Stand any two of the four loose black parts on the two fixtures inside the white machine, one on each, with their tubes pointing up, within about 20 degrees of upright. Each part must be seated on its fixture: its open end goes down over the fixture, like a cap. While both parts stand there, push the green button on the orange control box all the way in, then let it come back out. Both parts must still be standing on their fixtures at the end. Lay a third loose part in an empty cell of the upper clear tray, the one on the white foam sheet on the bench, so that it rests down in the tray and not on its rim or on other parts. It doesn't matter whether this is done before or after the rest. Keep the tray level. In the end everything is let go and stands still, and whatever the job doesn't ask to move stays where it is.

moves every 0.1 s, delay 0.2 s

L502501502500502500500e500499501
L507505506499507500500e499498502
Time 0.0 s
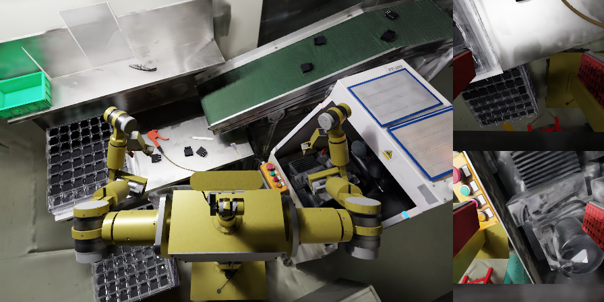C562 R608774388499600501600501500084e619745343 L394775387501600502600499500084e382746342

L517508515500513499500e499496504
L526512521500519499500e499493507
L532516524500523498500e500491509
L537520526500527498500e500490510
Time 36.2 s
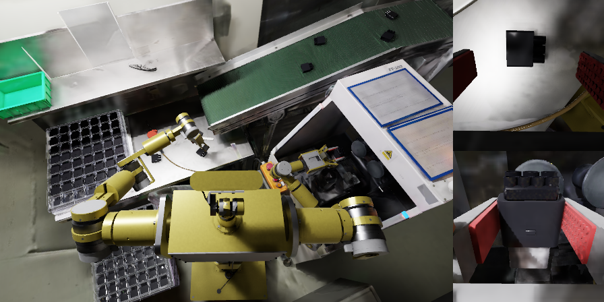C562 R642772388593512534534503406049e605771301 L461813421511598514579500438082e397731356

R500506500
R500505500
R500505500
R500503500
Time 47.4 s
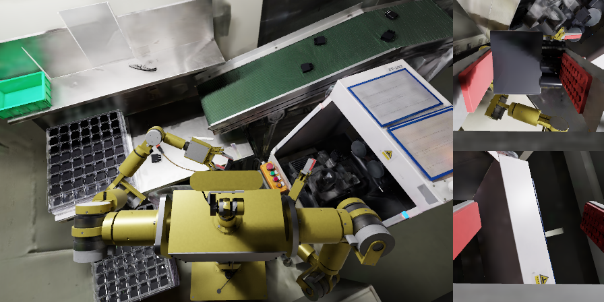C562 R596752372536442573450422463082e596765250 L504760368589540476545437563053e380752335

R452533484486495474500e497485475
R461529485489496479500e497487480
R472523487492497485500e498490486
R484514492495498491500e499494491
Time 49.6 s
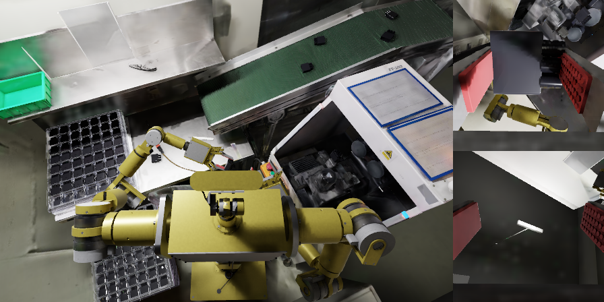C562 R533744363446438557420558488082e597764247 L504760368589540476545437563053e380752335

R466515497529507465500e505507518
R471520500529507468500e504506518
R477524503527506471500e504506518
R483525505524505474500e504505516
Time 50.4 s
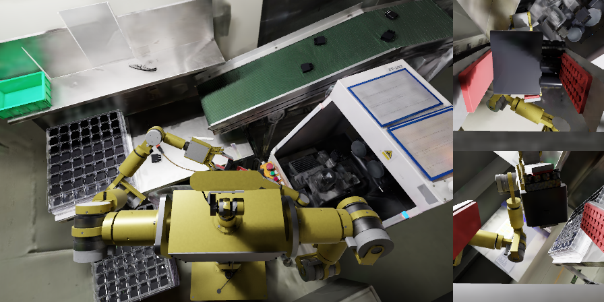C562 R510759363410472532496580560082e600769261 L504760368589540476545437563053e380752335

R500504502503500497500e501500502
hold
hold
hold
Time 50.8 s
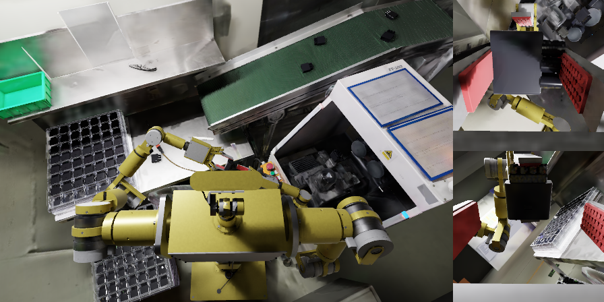C562 R509762364408478531505573568082e600769264 L504760368589540476545437563053e380752335

hold
R490497504e494501502
R470490512e484503511
R467486514e482503513
R483491507e491501506
R496498501
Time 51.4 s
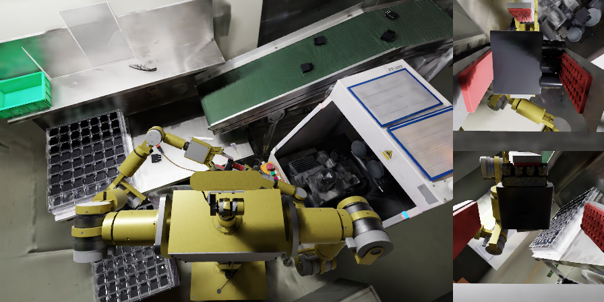C562 R502761367407478531505573568082e598770266 L504760368589540476545437563053e380752335

hold
hold
hold
R500500501499500500460
R500500500499500500460
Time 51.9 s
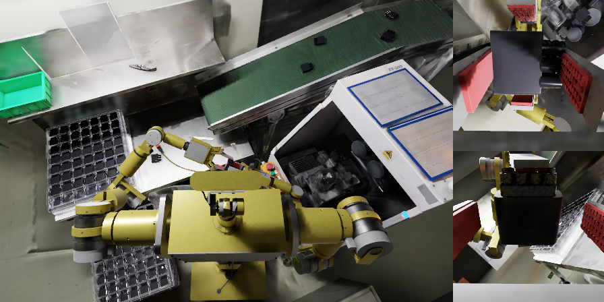C562 R500759368407478530505573568082e596770268 L504760368589540476545437563053e380752335

R500500500500500500460
R500499500500500500460
R500500500500501500460
R500501500500500500460
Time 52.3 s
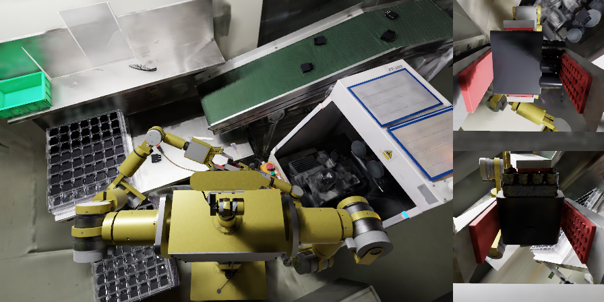C562 R500759368407478531505573568049e596770268 L504760368589540477545437563053e380752335

R500500500500500500460
hold
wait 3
L500500500500500500531
L500500500500500500531
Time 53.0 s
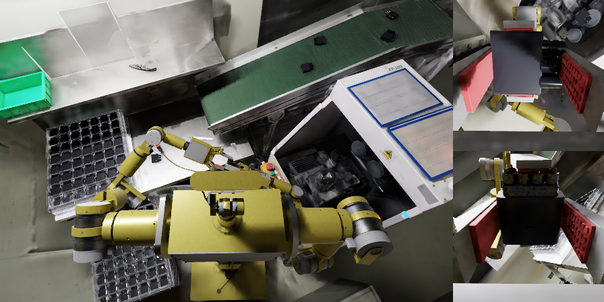C562 R500759368407478531505573568049e595770267 L503760368589540477545437563053e380752335

L500500500500500500529
L500500500500500500512
hold
hold
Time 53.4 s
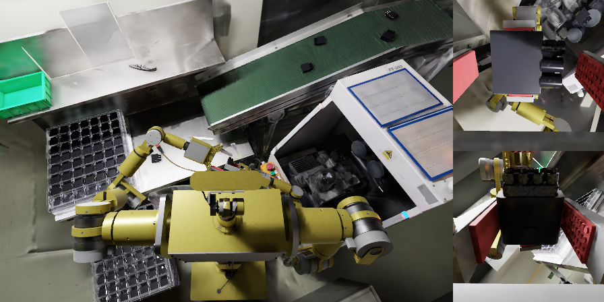C562 R499759368407478531505573568049e595770267 L503760368589540477545437563081e380752335

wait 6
L498502504500499501500e501499501
L492510514501497504500e502499502
L484520528501494509500e503498503
L474528541501491513500e505497505
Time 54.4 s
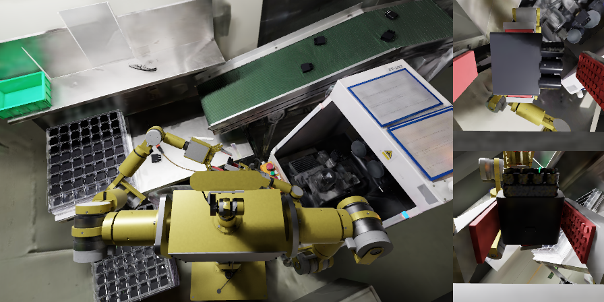C562 R500759368407478531505573568049e595770267 L503761370588541478545437563082e380752335

L463533552502488516500e506497505
L452537560501485519500e507497505
L440538562499482520500e508496506
L428536561498479522500e508496506
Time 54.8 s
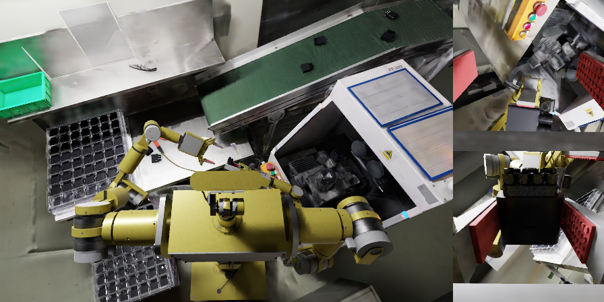C562 R500759368407478531505573568049e595770267 L489775388580560491548447570082e382751337

L418534555496477523500e509495507
L412530546494475522500e510495507
L408525535492474522500e510495506
L408520522491473521500e510495507
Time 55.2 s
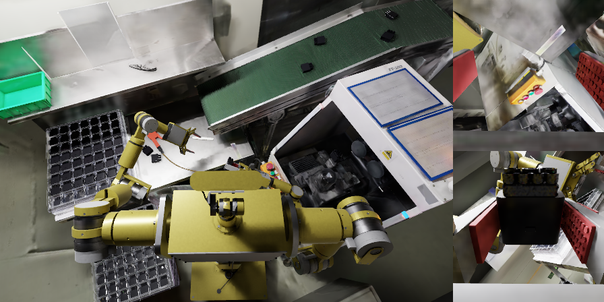C562 R500759368407478531505573568049e595770267 L456791413555583510537466587082e386749340

L413514510491474519500e509496505
L420510498490475517500e509496505
L430506490490477515500e508496505
L443503486491480512500e507496504
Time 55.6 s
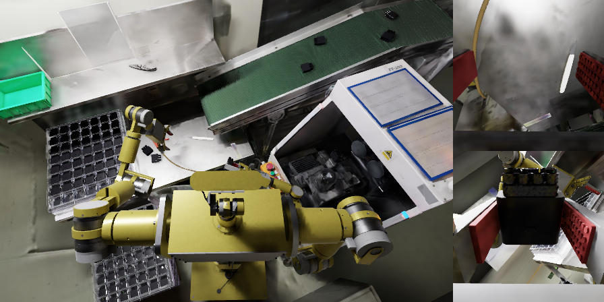C562 R500759368408478531505573568049e595770267 L417799420522597512506487599082e390747342

L456501485493484510500e506497503
L469499487495488507500e505498502
L483499492497493504500e503499502
L494500497499498501500e501499501
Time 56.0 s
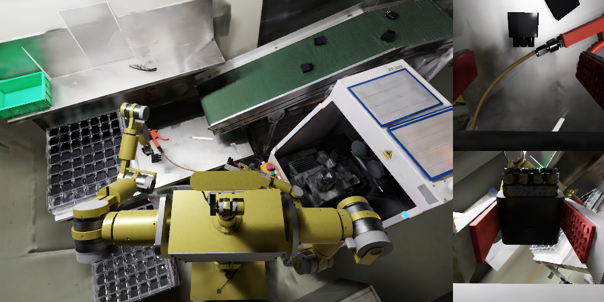C562 R500759368408478531505573568049e595770267 L394800414503600503480498598082e392746344

hold
hold
hold
hold
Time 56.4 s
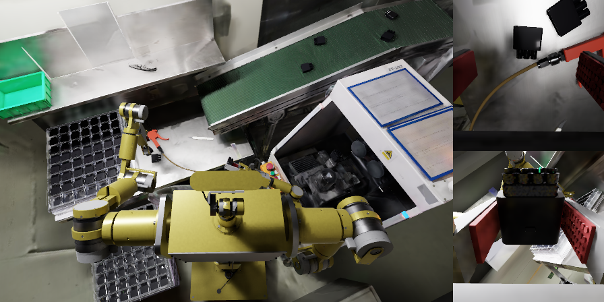C562 R500759368407478531505573568049e595770267 L391800412501600501476499597082e393745344

R500501501e500500501
R498503505501502498490e500500500
R495506509503504495490e499500499
R493510512504506493490e499500499
R493512517505508492490e499500498
R493513520506510490490e498500498
R495513523507511488490e498500497
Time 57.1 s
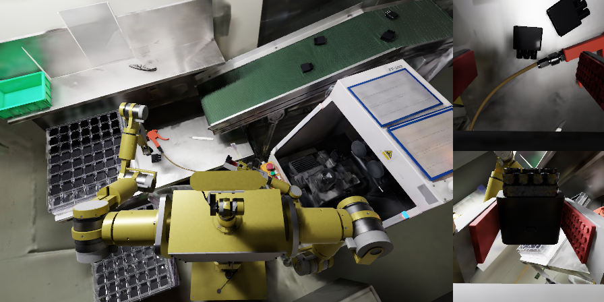C562 R498763373409484537517569570049e595770267 L391800412501600501476499597082e393745344

R497511525508512487490e497500497
R501509527510514486490e497500497
R505506528511515486490e497499496
R509502529512516485490e497499497
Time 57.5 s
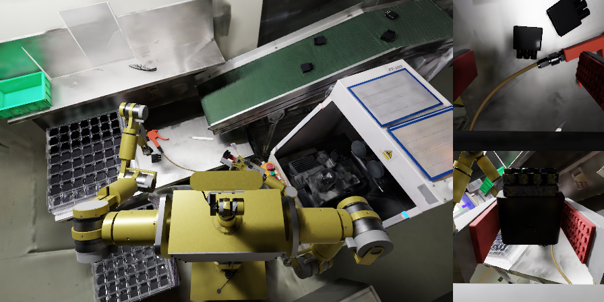C562 R496768384415496552542555573049e594770266 L391800412501600501476499597082e393745344

R514496530513517484490e496500497
R520490528513517485490e496499497
R525484527513518485490e496499497
R529478524513519485490e496499497
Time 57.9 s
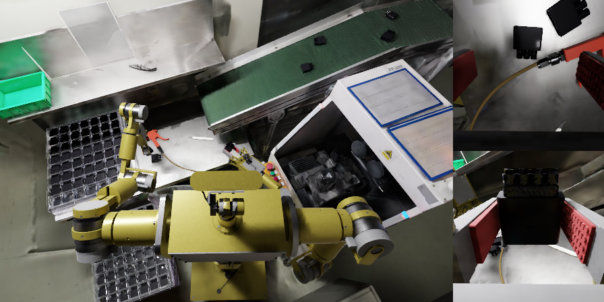C562 R502768397431502572570528566049e593770264 L391800412501600501476499597082e393745344

R534473520513520486490e496499496
R537469515512519487490e495499495
R538467510511519488490e492498493
R542465507511520489490e494498495
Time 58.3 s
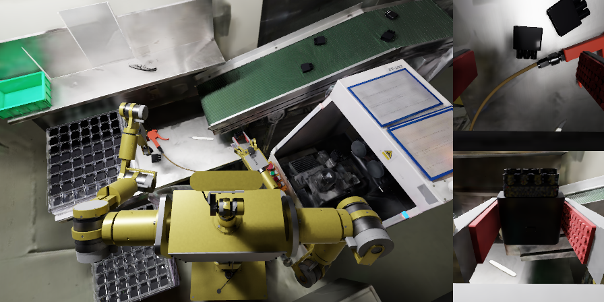C562 R516758408455499589589498545049e592770263 L391800412501600501476499597082e393745344

R541464501510518490490e496499496
R540466497509517492490e497499496
R538469494507516494490e497499497
R534472492506515494490e497499498
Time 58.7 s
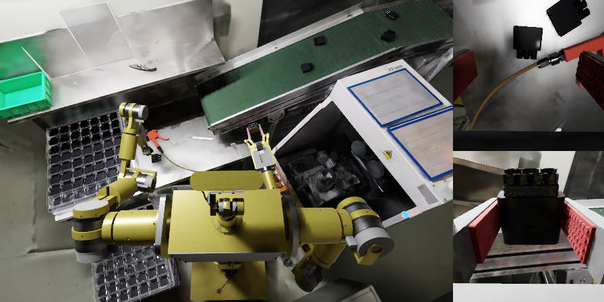C562 R534743410481489598596477516049e590769261 L391800412501600501476499597082e393745344

R529476491505513495490e497499498
R523481492504510497490e498499499
R517487493502507498490e499500499
R509493496501504499490e499500499
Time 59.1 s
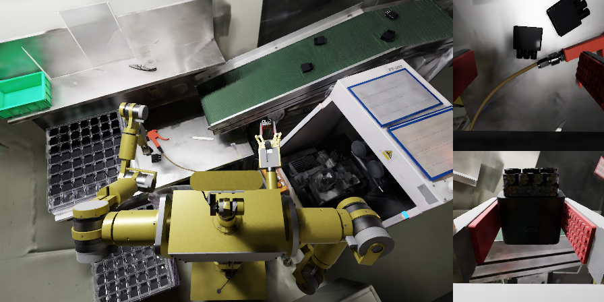C562 R548731407501481598595469493049e589769260 L391800412501600501476499597082e393745344

R503497499e499500500
hold
hold
hold
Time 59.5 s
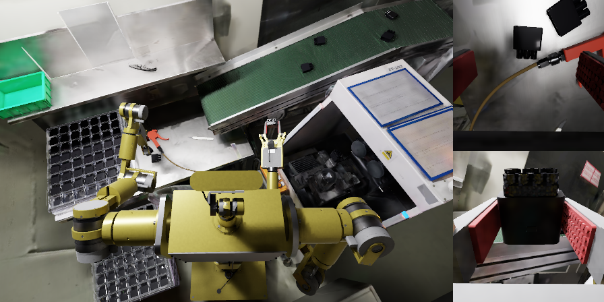C562 R552728405506479598594468487049e588768260 L391800412501600501476499597082e393745344

hold
R503501500e502500501
R514504500500503502490e504501501
R529508501499508504490e504502503
R542512500498511506490e506502505
R554515498498514508490e510503506
R563519494498517509490e511503507
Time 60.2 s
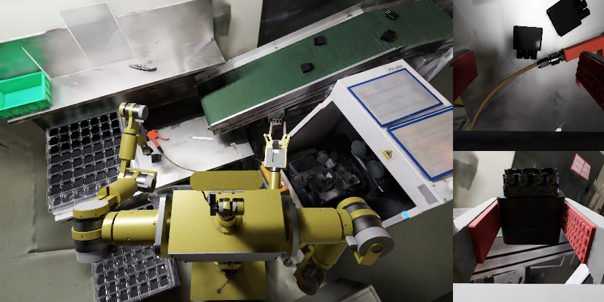C562 R561731405515480597594473480049e590769260 L391800412501600501476499597082e393745344

R569522489498518510490e513503507
R574524483498520510490e514503507
R576526477498522510490e514503509
R574527470498523510490e515503510
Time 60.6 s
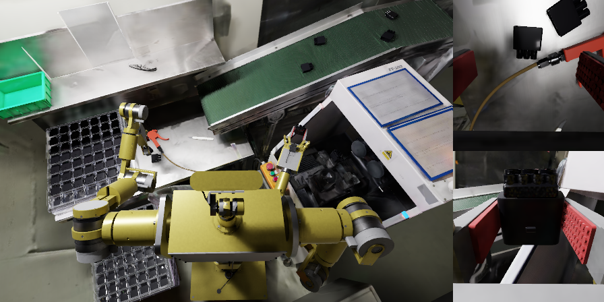C562 R590740402542488590589485456049e595770263 L391800412501600501476499597082e393745344

R571526464499523509490e515502510
R566525460499523508490e515502509
R559523457499523507490e514501509
R550520456500521506490e513501509
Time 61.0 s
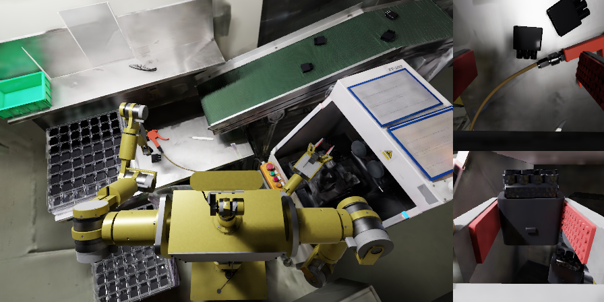C562 R622751388572498569569496428049e601771267 L391800412501600501476499597082e393745344

R542517457500519505490e513500507
R534513461500517503490e511500506
R525510468500514502490e509500506
R517507476500510502490e507500504
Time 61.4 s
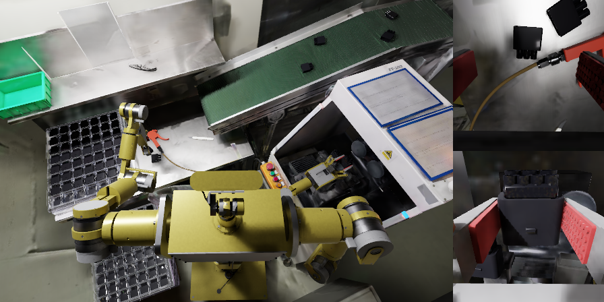C562 R643760369590506544544501410049e606771270 L391800412501600501476499597082e393745344

R510503486500505501490e504500501
R504501495e502500500
hold
hold
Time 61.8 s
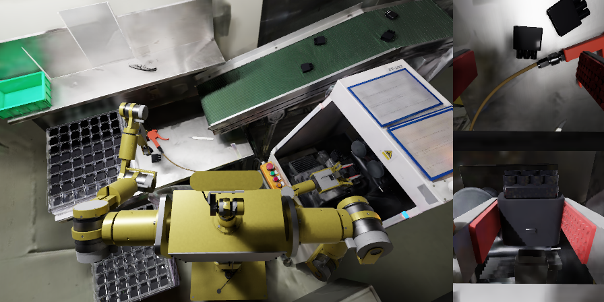C562 R649762360594508533533502406049e608771272 L391800412501600501476499597082e393745344

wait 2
R500504500
R500508500
R501509500
R501509500
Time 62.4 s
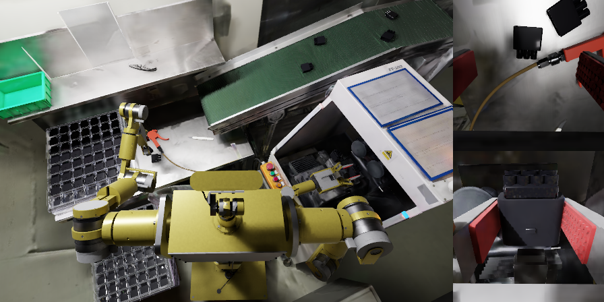C562 R649763360594508532532502405049e608771272 L391800412501600501476499597082e393745344

R501510500
R500506499
R501503500
R503503501
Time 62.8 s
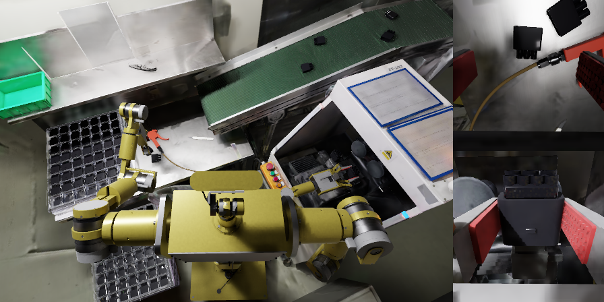C562 R650767360594508532532502405049e609771271 L391800412501600501476499597082e393745344

R503504501
R503504501
R503503501
R503503501
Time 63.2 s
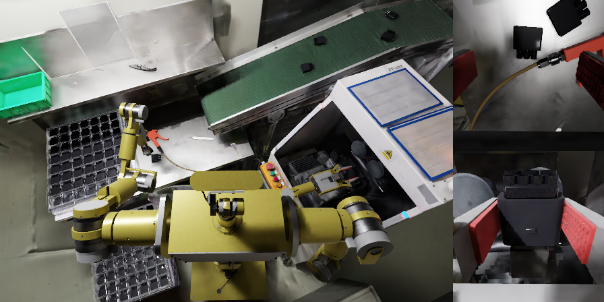C562 R651768360594508532532502405049e609771271 L391800412501600501476499597082e393745344

R502504501
R502504501
R501504500
R499504500
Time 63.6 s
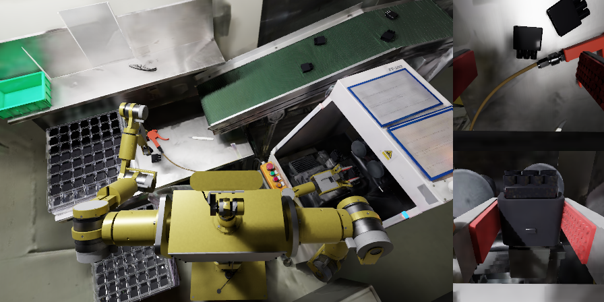C562 R652770361594508532532502405049e610771271 L391800412501600501476499597082e393745344

R499504500
R499504500e503500504
R499506500e503500503
R499508500
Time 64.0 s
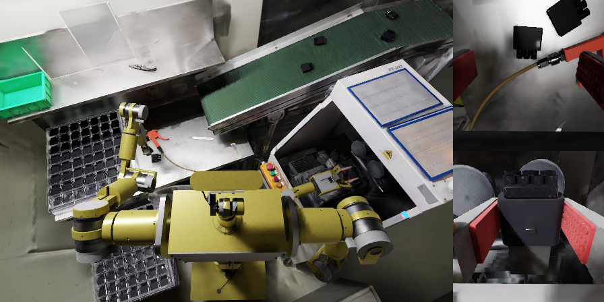C562 R652772361594508532532502405049e610771270 L391800412501600501476499597082e393745344

R499508500
R500507500
R500506500
R500505500
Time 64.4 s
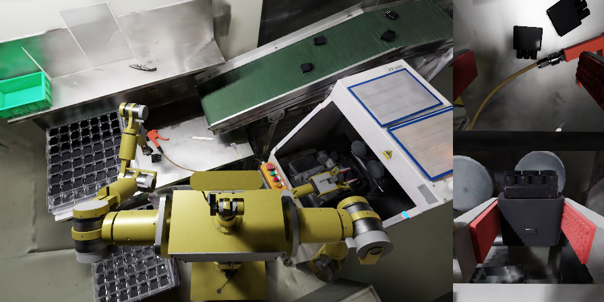C562 R651775361594508533532502405049e611771271 L391800412501600501476499597082e393745344

R500504500
R500503500
R500503500
R500502500
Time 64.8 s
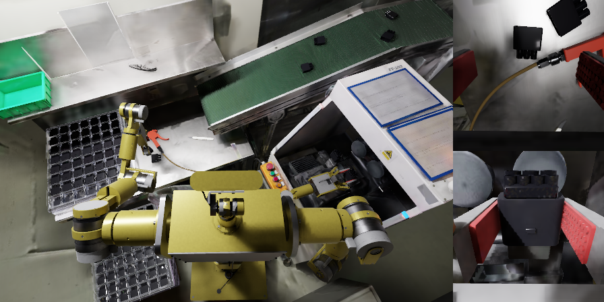C562 R651776361594508533533502405049e611771271 L391800412501600501476499597082e393745344

R500502500
R500503500
R500503500
R500502500
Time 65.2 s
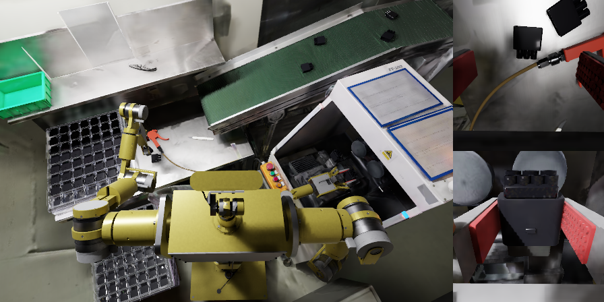C562 R651777361594508533533502405049e611771271 L391800412501600501476499597082e393745344

R500502500
R500503500
R500503500
R500502500499500501490
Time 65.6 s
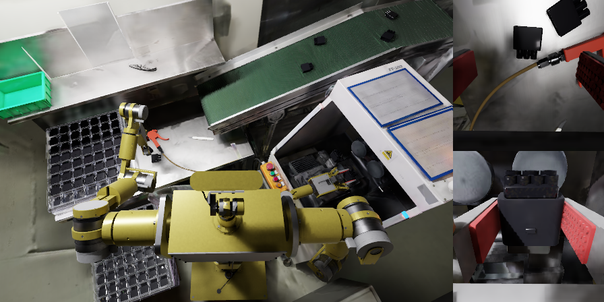C562 R652778361594507533533502405049e611771271 L391800412501600501476499597082e393745344

R500500500500500500490
hold
hold
hold
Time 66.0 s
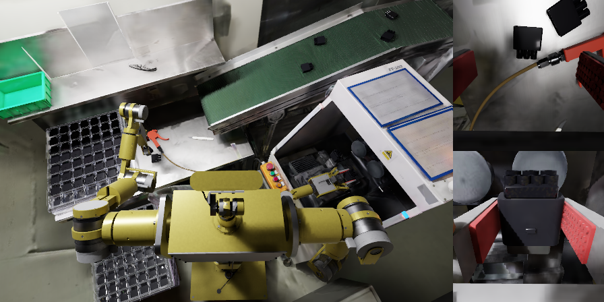C562 R652778361594507533533502405049e611771271 L391800412501600501476499597082e393745344

hold
R500501500499500501535
R500501500499500501535
R500500500500500500532
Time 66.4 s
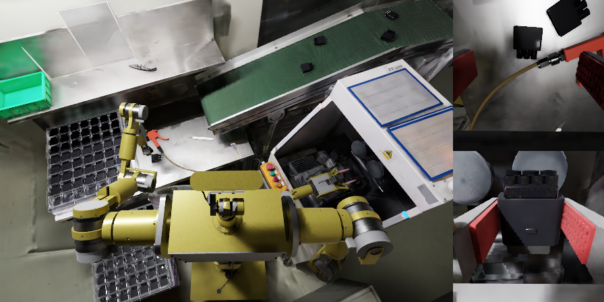C562 R652778361594507533533501405050e611771271 L391800412501600501476499597082e393745344

R500498500500500500514
R492485497
R483472494
R478469493
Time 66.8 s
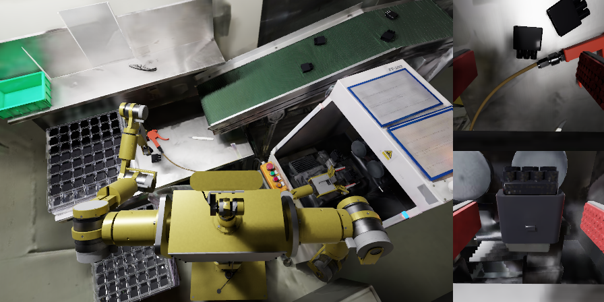C562 R651777361594508532532501405082e610771271 L391800412501600501476499597082e393745344

R476471493
R470469491
R465466489
R463469488
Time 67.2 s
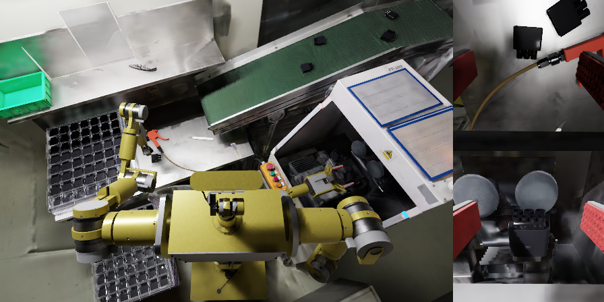C562 R641765357594508532532500405082e604772272 L391800412501600501476499597082e393745344

R461471488e473501514
R477484494e486501511
R494496500
hold
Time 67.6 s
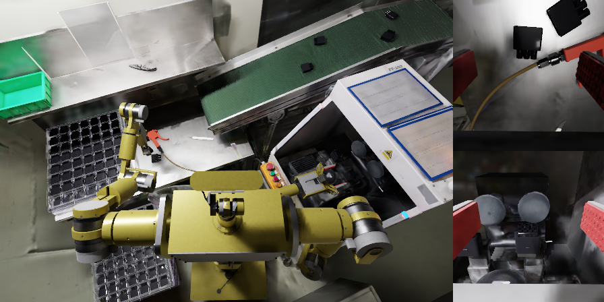C562 R627752352594508532532501405082e594772275 L391800412501600501476499597082e393745344

hold
R498504505500498501500e500500500
R490514519501494504500e498500500
R478529535502490509500e495500502
R465543546502486514500e492499503
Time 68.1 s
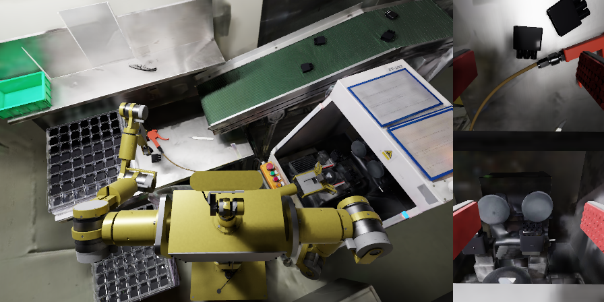C562 R625753354593510535535502406082e592772276 L391800412501600501476499597082e393745344

R453555550502484519500e491499502
R442565548502484523500e490499502
R433570541502485526500e490499502
R429570530500488527500e490499502
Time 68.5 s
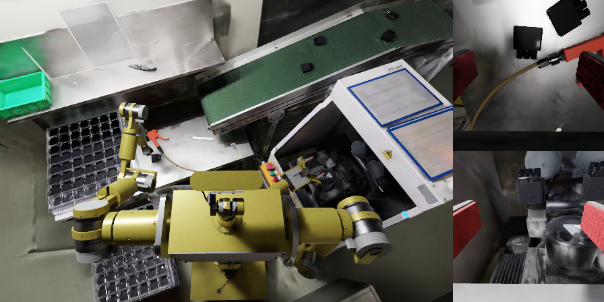C562 R608774374579529554552516416082e590772277 L391800412501600501476499597082e393745344

R430565519498491527500e490499503
R436555511498494524500e491499502
R450541504498496518500e493499502
R470524501498498511500e496499501
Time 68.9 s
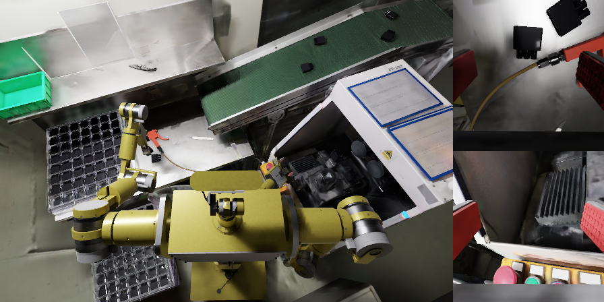C562 R579803386552556565553538425082e586772278 L391800412501600501476499597082e393745344

R489508500499500504500e498500501
hold
hold
hold
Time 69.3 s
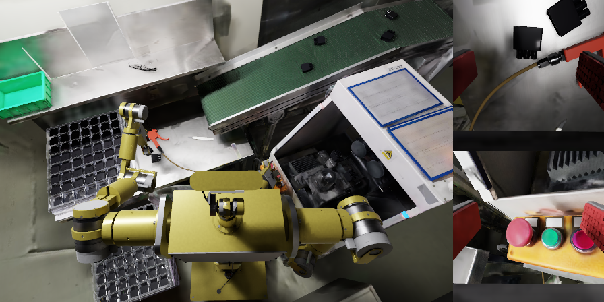C562 R568812386542563565550544425082e584771278 L391800412501600501476499597082e393745344

hold
R499504499500500500460
R498508499500499500460
R498509499500499500460
R498509499500500500460
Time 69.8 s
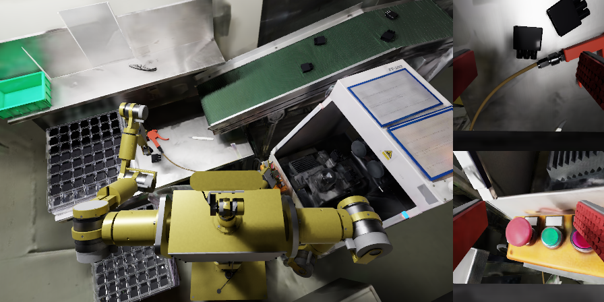C562 R567812386541563565549544425063e584771278 L391800412501600501476499597082e393745344

R498509499500500500467
R498509499500500500480e505501505
R499509499e506501506
R500508500
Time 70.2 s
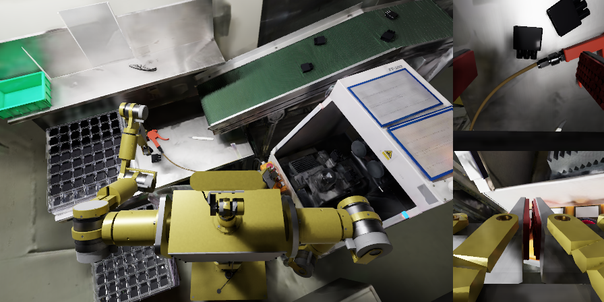C562 R566816386541564565549545426001e585771278 L391800412501600501476499597082e393745344

R500509500
R500509500
R500506500
R500505500
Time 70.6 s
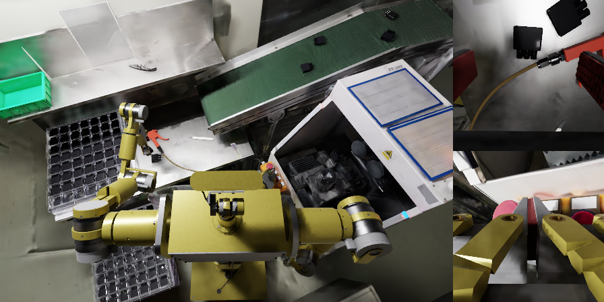C562 R565820386541564565550545426000e586772279 L391800412501600501476499597082e393745344

R500505500
R501504500
R501503500
R500503500
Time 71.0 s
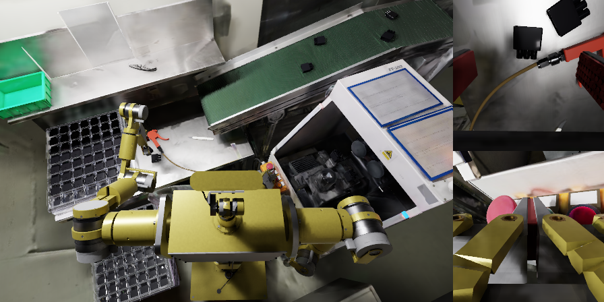C562 R565822385541564565550545426000e587772279 L391800412501600501476499597082e393745344

R500502500
R500502500
hold
R500502500
